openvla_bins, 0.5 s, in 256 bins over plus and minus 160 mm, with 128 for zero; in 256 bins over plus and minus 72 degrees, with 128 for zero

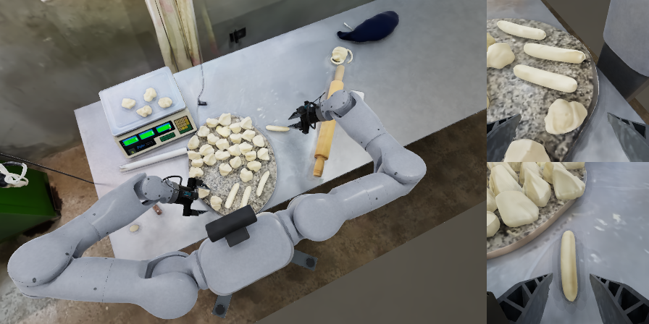R 206 -174 1047, -64 12 76, 14 -95 26, 34. L -145 152 942, 67 25 70, -8 96 -26, 81. Camera 1044, -1 -27 -96

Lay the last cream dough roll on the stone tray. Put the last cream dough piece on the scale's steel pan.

100 138 173 128 127 124 107 150 142 166 127 130 135 255
